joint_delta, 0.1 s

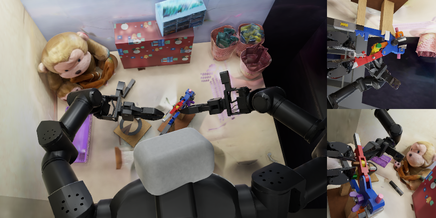R joints -49 -64 68 -100 -101 37 27, 392 -88 203, 10 91 -41, 45 -41 -79, 13. L joints -58 30 -74 -52 96 69 -61, 384 4 198, -21 -98 -4, 6 -5 100, 17. Camera 6 15 1266, 35 -2 -93, -10 -99 -2

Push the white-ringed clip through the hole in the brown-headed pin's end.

R500500500500500500500487 L503497505495509498513483
